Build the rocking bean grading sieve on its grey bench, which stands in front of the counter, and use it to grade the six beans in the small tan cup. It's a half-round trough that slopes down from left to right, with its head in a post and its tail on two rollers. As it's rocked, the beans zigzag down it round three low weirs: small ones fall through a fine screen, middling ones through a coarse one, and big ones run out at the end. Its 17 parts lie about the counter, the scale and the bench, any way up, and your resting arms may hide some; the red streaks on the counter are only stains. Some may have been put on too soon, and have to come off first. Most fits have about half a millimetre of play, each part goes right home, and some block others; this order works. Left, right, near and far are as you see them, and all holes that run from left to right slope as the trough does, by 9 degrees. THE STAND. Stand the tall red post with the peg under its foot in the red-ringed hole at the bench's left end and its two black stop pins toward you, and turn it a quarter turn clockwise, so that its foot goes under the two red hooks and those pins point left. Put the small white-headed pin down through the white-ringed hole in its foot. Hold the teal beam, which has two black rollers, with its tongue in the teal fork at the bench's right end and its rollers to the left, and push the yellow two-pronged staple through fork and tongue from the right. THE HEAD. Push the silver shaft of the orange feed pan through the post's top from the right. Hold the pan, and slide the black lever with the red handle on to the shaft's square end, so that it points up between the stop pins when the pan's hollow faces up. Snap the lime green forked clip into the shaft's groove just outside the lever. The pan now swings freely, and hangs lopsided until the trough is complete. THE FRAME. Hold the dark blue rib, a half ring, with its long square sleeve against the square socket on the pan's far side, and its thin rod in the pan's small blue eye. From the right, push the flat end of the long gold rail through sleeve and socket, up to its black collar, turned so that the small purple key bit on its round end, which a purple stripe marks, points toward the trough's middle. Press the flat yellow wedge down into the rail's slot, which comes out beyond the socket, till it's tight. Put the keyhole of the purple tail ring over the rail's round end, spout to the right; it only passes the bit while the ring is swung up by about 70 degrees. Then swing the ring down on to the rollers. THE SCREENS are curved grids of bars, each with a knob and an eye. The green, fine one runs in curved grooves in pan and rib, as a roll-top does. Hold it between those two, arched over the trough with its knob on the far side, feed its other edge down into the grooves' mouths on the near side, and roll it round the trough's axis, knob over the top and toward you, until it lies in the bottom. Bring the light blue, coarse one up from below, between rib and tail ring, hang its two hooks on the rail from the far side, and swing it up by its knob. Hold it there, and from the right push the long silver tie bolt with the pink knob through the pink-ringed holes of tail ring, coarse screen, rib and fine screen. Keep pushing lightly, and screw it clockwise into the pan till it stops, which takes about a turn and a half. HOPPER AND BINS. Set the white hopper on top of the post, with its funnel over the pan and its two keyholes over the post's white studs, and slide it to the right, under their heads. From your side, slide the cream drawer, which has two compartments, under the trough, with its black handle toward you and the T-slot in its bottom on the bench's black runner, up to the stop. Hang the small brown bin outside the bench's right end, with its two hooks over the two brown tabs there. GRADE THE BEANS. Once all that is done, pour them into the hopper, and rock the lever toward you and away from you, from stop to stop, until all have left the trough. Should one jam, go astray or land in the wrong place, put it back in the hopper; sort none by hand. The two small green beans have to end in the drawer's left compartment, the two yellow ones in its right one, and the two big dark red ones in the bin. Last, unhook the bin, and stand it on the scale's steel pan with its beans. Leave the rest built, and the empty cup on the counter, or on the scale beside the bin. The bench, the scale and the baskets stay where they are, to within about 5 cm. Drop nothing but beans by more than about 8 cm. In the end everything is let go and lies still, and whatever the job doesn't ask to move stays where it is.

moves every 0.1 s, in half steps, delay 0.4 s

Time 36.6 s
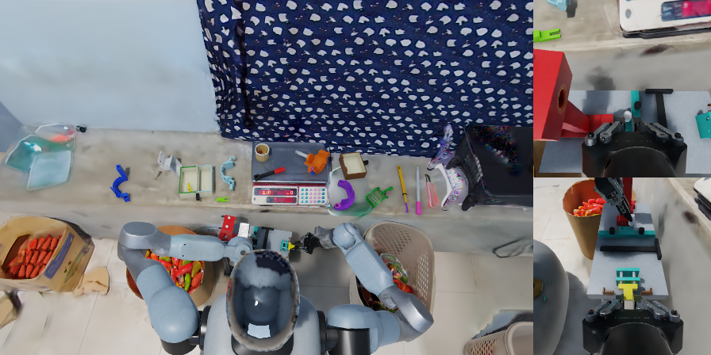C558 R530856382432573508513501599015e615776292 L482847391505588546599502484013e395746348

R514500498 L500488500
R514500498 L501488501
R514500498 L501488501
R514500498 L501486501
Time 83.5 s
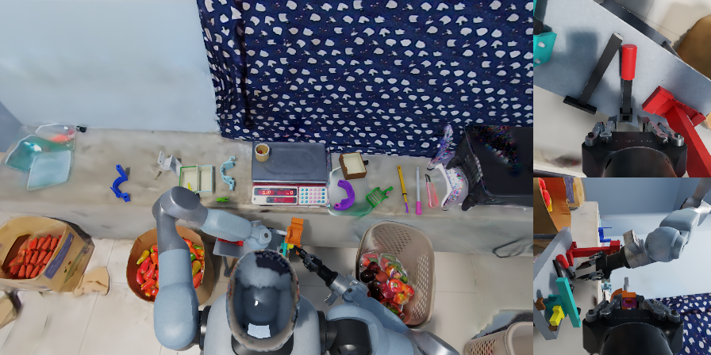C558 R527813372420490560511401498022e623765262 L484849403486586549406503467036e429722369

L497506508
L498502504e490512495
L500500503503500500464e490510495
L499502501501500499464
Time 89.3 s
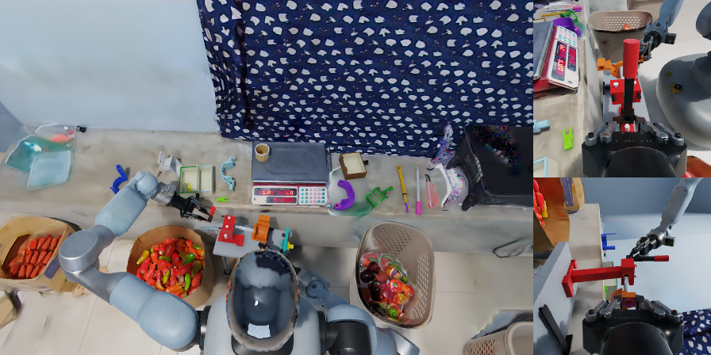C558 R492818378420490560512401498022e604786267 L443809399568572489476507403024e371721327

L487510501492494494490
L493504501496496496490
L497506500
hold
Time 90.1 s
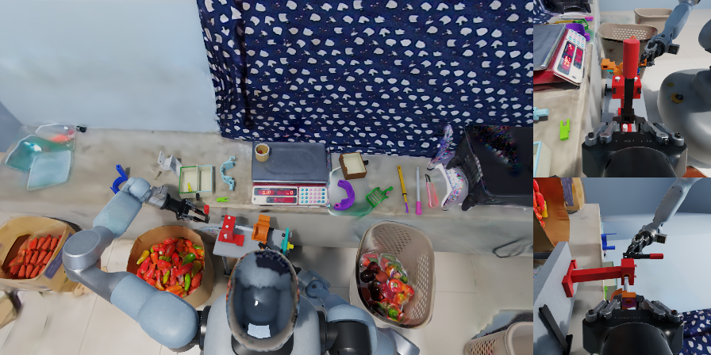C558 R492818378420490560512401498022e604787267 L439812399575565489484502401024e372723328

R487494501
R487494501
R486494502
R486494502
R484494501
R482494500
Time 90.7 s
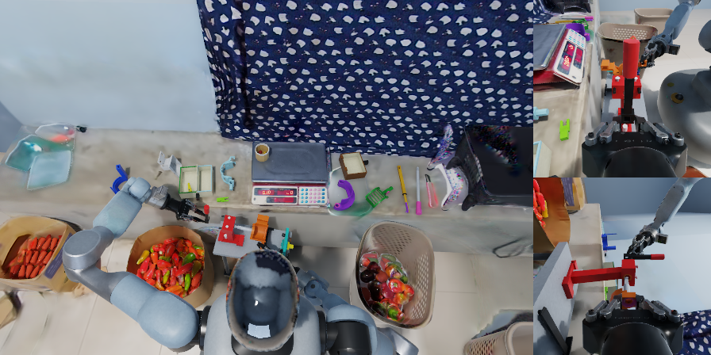C558 R490818378420490560511401499022e603787267 L439812399575565489484502401024e372723328

R484496501
R486496502
R484496501
R487496501
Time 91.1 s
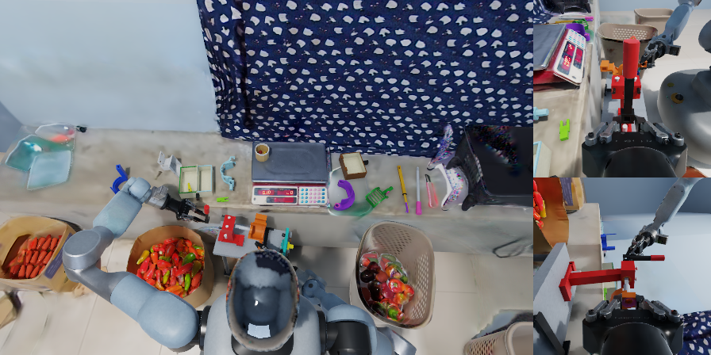C558 R488817379421490560511401498022e602788268 L440812399575565489484502401024e372723328

R486496502
R484496501
R486496499
R487496501
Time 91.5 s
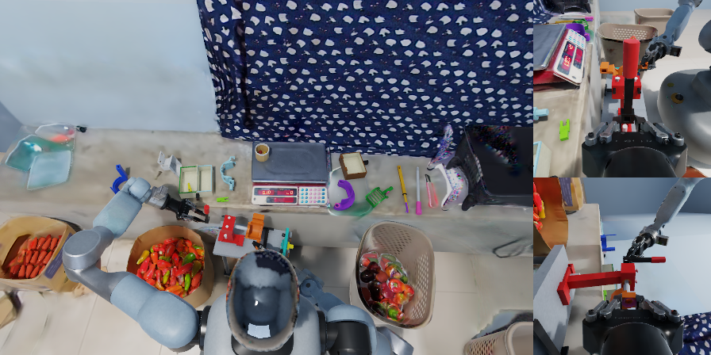C558 R485817379421490560511401498022e601789268 L440812399575565489484502401024e372723328

R483496502
R486496502
R487496501
R486496502
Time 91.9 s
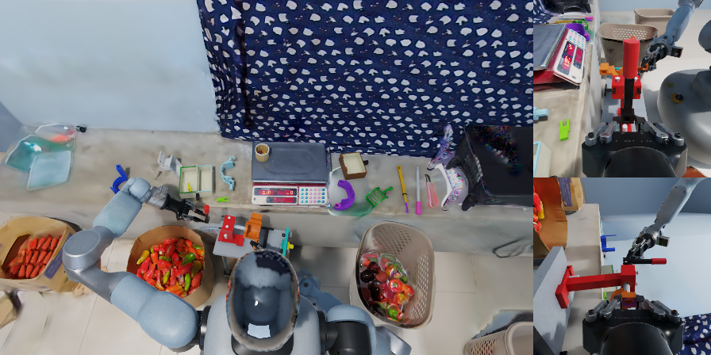C558 R483816379421490560511401498022e599790269 L440812399575565489484502401024e372723328

R484498501
R486498499
R486498502
R487496501
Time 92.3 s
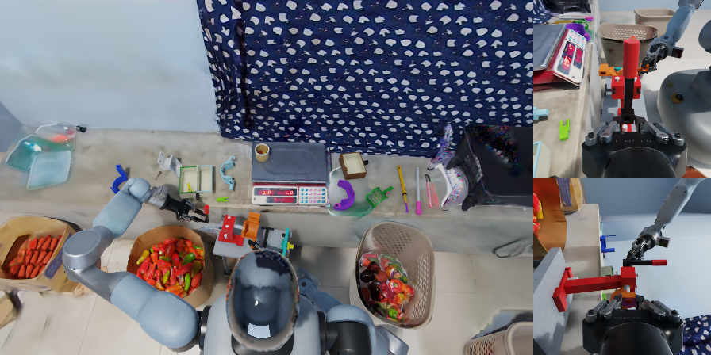C558 R481816380421490560511401498022e598791269 L440812399575565489484502401024e372723328

R487496501
R484498501
R484498501
R487498501
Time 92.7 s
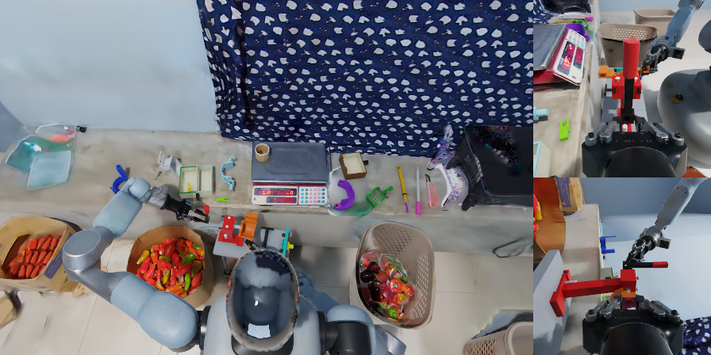C558 R478815380421490560512401498022e596792270 L440812399575565489484502401024e372723328

R486498502
R486496502
R487498501
R487498501
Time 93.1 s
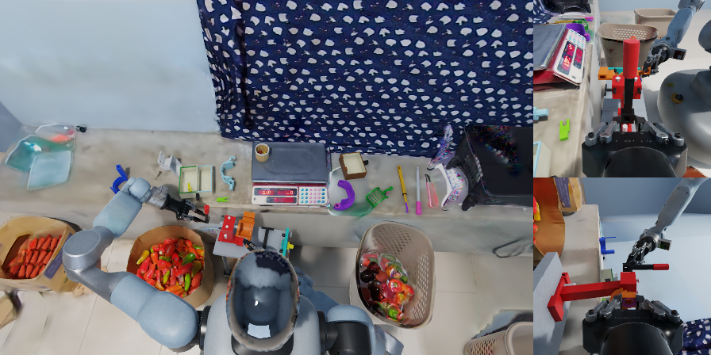C558 R475815381420490560512401498022e595793270 L440812399575565489484502401024e372723328

R487498501
R493498501
hold
hold
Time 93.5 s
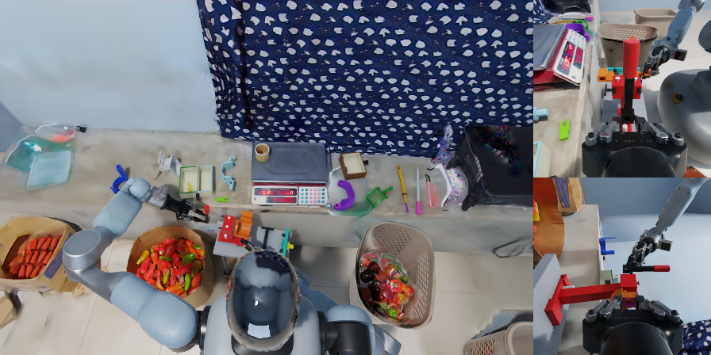C558 R473814381421490560511401498022e593794271 L440812399575565489484502401024e372723328

hold
L510502499
L517506498
L519508494500498500490
L512506495
L507502493
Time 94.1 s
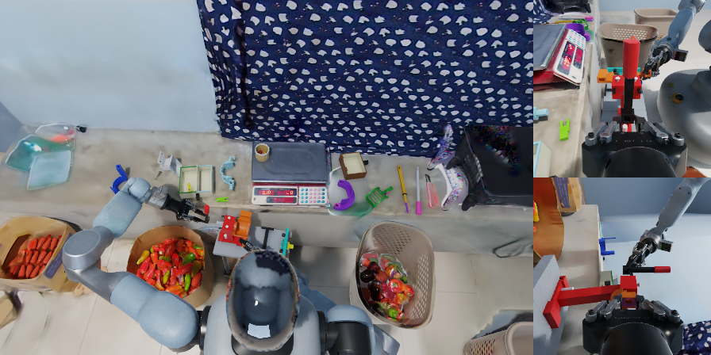C558 R472814381420490560512401498022e593794271 L440812399575565489484502401024e372723328

L510502496
L513502496
L513502496
L509502498
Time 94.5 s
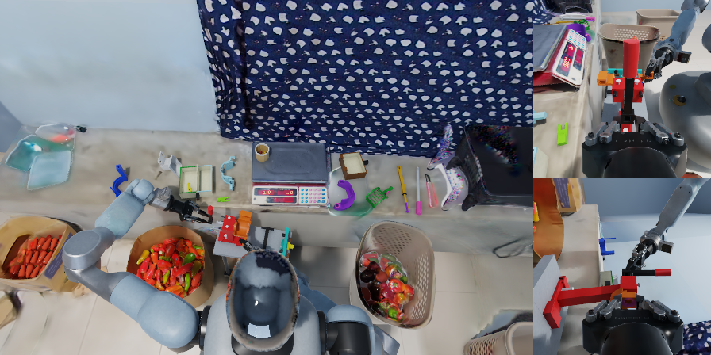C558 R472814381420490560512401498022e592794271 L443813399575565490485502401024e372723327

hold
hold
hold
hold
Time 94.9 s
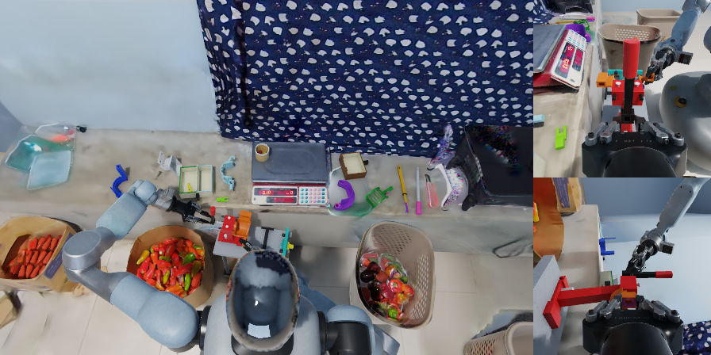C558 R472814381420490560512401498022e592794271 L446813398575565490485502401024e372723327

L504502499
L510502496
L512502495499502501490
L512502495
L514502498
L511502498
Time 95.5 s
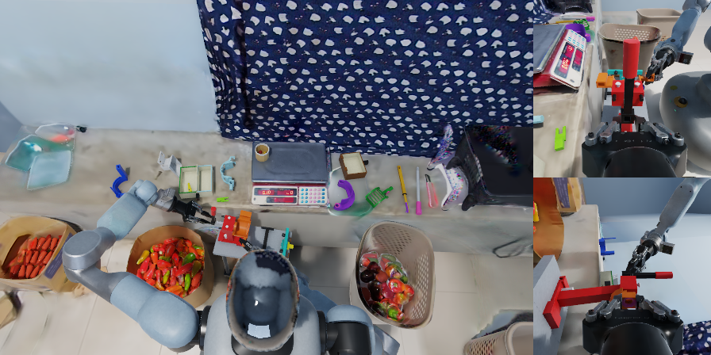C558 R472814381420490560512401498022e592794271 L446813398575565490485502401024e372723327

L516502497
L500500500
L500500500500500500490
hold
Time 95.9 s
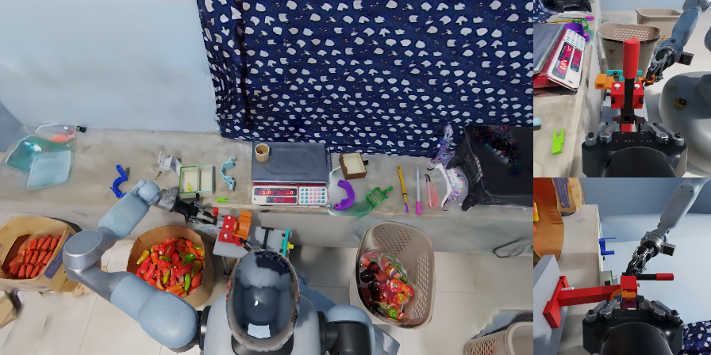C558 R472814381421490560512401498022e592794271 L448813398575566490485501401024e372723328

hold
hold
hold
hold
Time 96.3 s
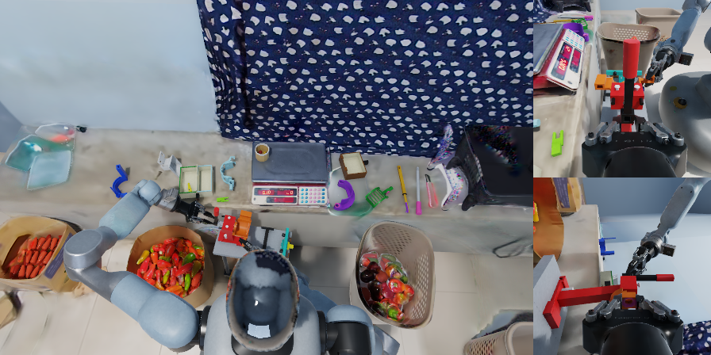C558 R472814381420490560512401498022e592794271 L449814397574566489485501401024e372723328

hold
L504500502
L510502499
L510502499
L511502498
L516502497
L513502496
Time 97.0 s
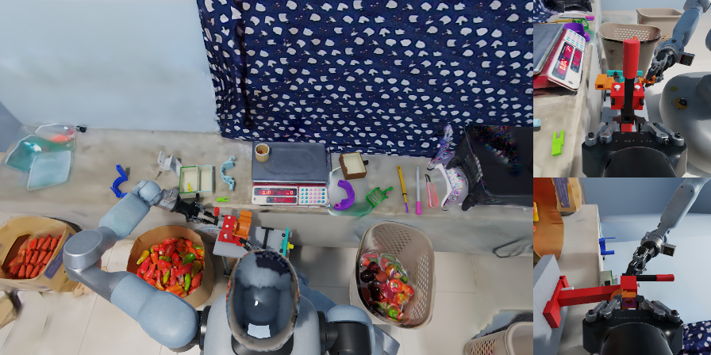C558 R472814382421490560512401498022e592794271 L449814398575566490485501401024e372723328

L513502496
L516504497
L514502498
L500500500
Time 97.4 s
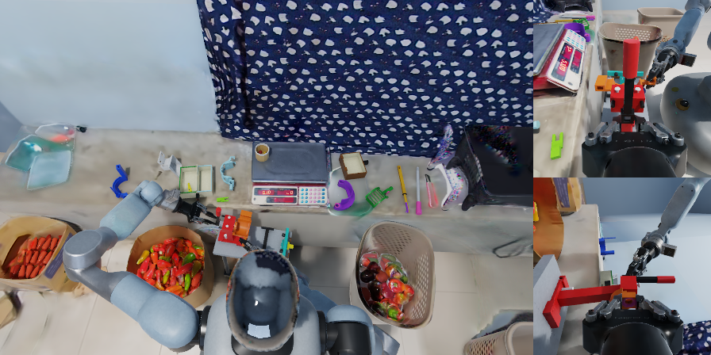C558 R472814382421490560512401498022e592794271 L451814397575566490486501401024e372723328

hold
hold
hold
hold
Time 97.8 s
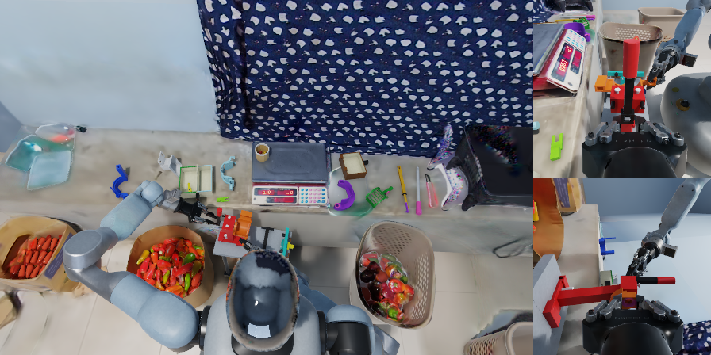C558 R472814382421490560512401498022e592794271 L451814397574566490486501401024e372723328

hold
L501500499
L506500497
L513502496
L517502495
L520502495
L516502497
L513502496
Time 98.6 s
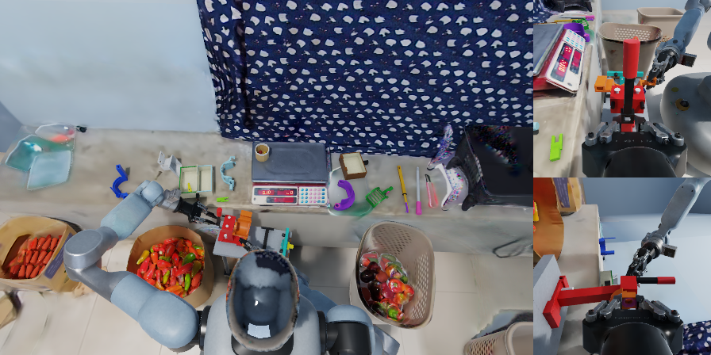C558 R472814382421490560512401498022e592794271 L451814397574566490486501401024e372723328

L510502496
L507502499
L507502499
L506502497
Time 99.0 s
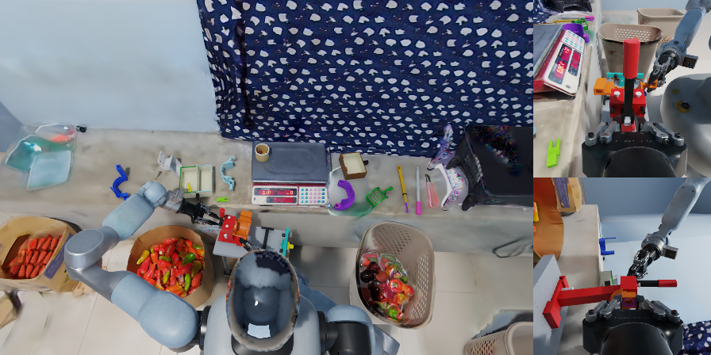C558 R472814381421490560512401498022e592794271 L454814397575566490486501401024e372723329

L506502497
L507502499
L507502499
L506502497
L504500499
L503500500
L503500500500500500514
L504500499500500500506
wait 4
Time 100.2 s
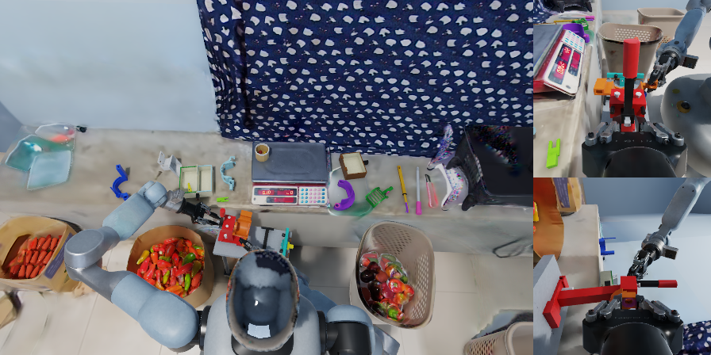C558 R472814381420490560512401498022e592794271 L455814397575566490486501401028e372723329

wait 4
L476482506
L451464511500498503500
L448472547502490514500
L462490566503486524500
L485504573504486529500
L490514573503484530500
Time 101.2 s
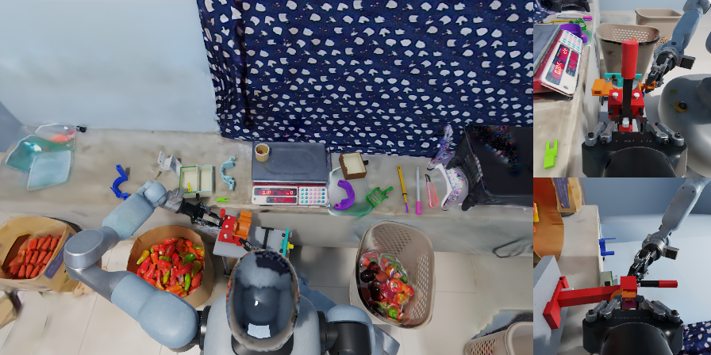C558 R472814381420490560512401498022e592794271 L452813396574566489485500401030e372722329

L493520570503484530500
L493522570502484533500
L494520565501486528500e530502540
L498514555502488523500e529506536
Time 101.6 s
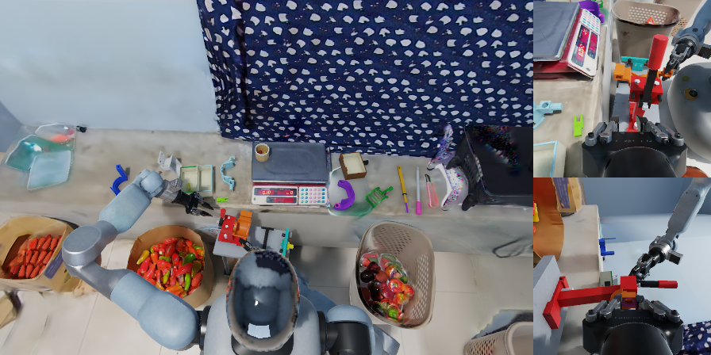C558 R472814381420490560512401498022e592794271 L445812408562579496495499400030e374719331

L498512545502490517500
L500506527501496510500
L497504524502494509500
L493508525501492510500
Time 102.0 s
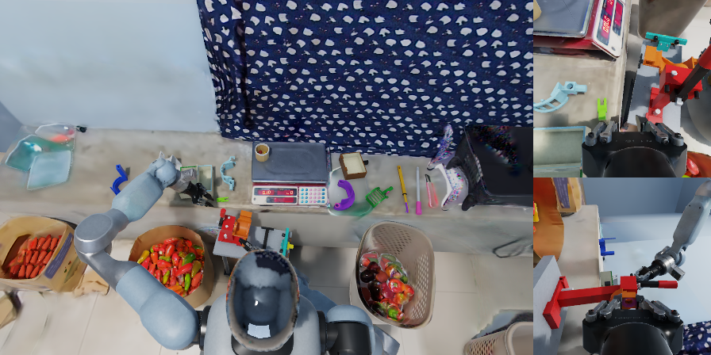C558 R472814381420490560512401498022e592794271 L443816421543590503506500400030e380717339

L499506523501496510500
L497504521502496509500
L495502518501496507500
L496504517500496506500
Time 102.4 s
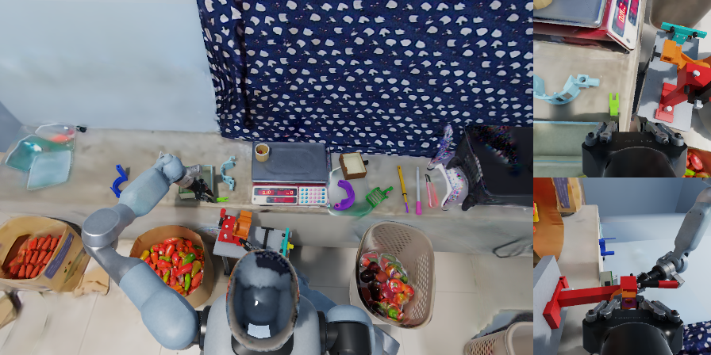C558 R472814381420490560512401498022e592794271 L442818427535594505511502401030e383718343

L498504518501496507500
L496504517501496507500
L498502510
L498498507
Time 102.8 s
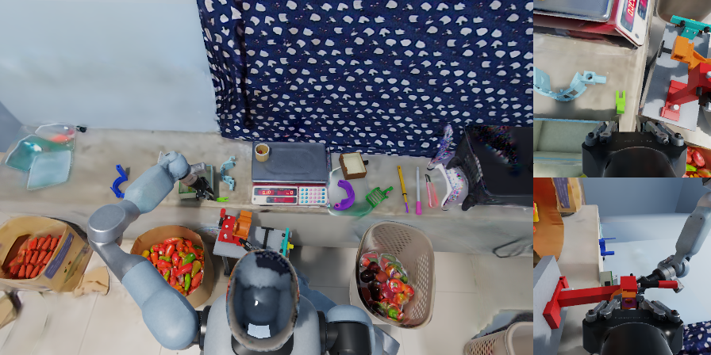C558 R472814381420490560512401498022e592794271 L442819431529595506514502401030e386717347

L497498505
L498498504
hold
hold
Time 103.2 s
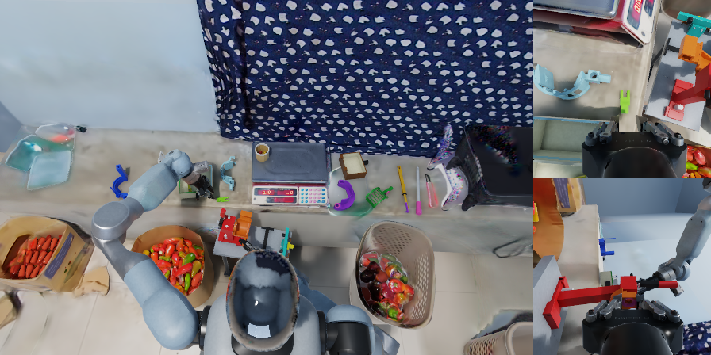C558 R472814381420490560512401498022e592794271 L442820432526596507515503401030e388717348

hold
L504520504499502501500
L510538505
L510542499
L506534497
L507526502
L508524500499500499500
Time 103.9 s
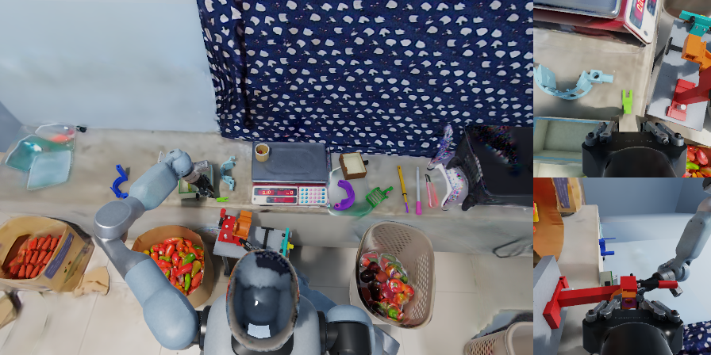C558 R472814381420490560512401498022e592794271 L443821433526596507515503401030e389718349

L504516499
L501512499
L506512500
L507516499
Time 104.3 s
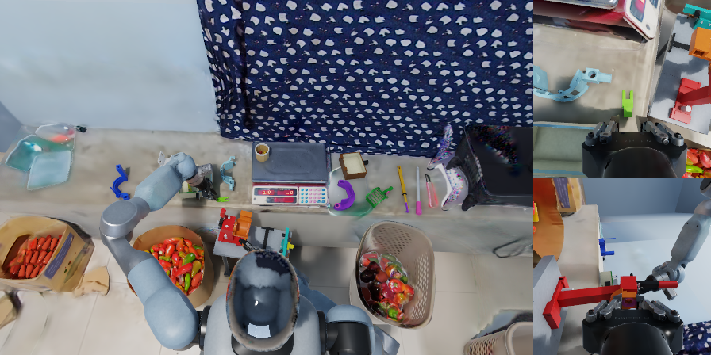C558 R472814381420490560512401498022e592794271 L444828434525597506514503401030e392721351

L507516499
L506514500
L504508499
L503502500
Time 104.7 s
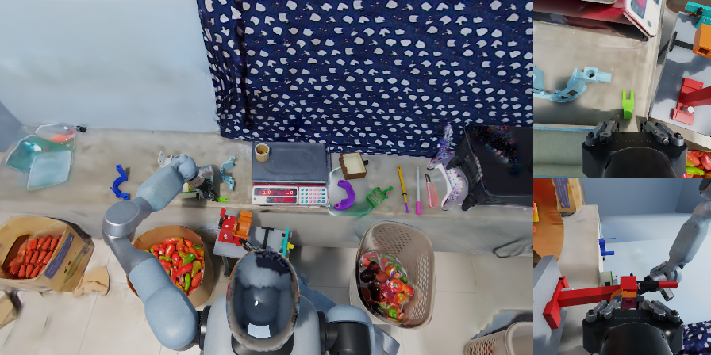C558 R472814381420490560512401498022e592794271 L445831434525597506514502401030e393722352

L503500500499500499471
L503500500499500499471
L501500499499500499481
L503500497499500499486
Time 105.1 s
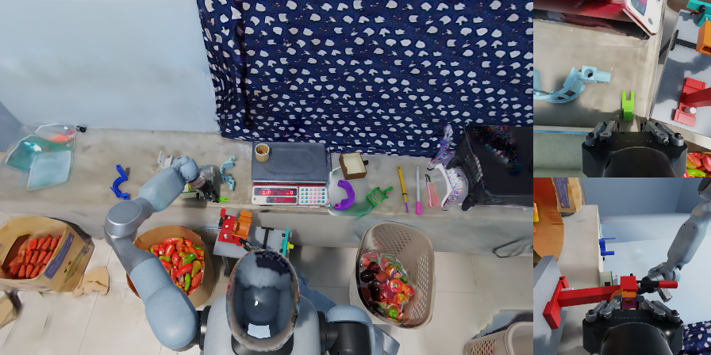C558 R472814381420490560512401498022e592794271 L445833434525597506514502401030e393723352

L501500499500500500486
L500500500500500500486
hold
hold
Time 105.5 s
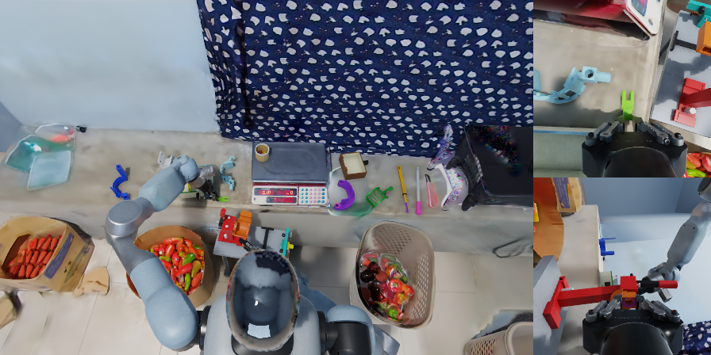C558 R472814381420490560512401498022e592794271 L445832434526596506514502401015e393723353

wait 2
L500466497503502500490
L500432497503504500490
L500430497514516501490
L502450496524526500490
L502472485526530499490
L504482483527530500490
L502486482525530501490
